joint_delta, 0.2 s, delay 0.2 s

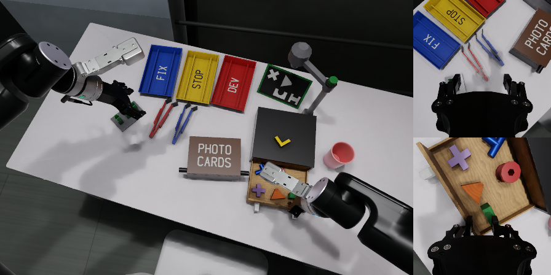R joints 87 62 -107 -124 60 65 5, 333 -218 72, 19 3 -98, 90 -39 17, 28. L joints -91 73 84 -108 -61 68 -31, 446 257 216, 33 -33 -88, -71 -70 -1, 67. Camera 151 -11 855, 36 9 -93, 24 -97 0

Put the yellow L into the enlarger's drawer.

R696407296543200315783501
